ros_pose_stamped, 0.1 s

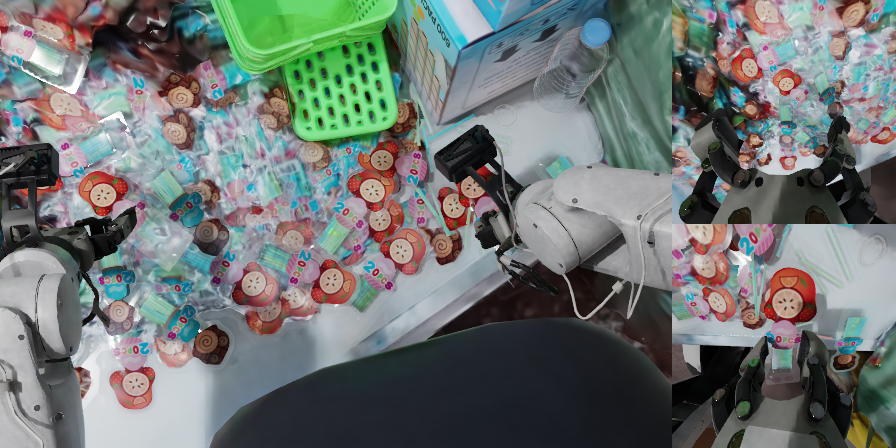R 336 -249 72, 25 9 -96, 35 -94 0, 42. L 454 246 166, 55 -9 -83, -15 -99 0, 120. Camera 181 8 1123, 19 -5 -98, -27 -96 0
right_pose: {position: {x: 0.3364, y: -0.2492, z: 0.0722}, orientation: {x: -0.975, y: -0.176, z: -0.130, w: 0.025}}
right_gripper: {position: 0.0424}
left_pose: {position: {x: 0.4536, y: 0.2458, z: 0.1657}, orientation: {x: 0.954, y: -0.074, z: 0.289, w: 0.022}}
left_gripper: {position: 0.1202}

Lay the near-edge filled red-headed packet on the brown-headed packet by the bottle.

right_pose: {position: {x: 0.3377, y: -0.2658, z: 0.0705}, orientation: {x: -0.982, y: -0.137, z: -0.132, w: 0.019}}
right_gripper: {position: 0.0384}
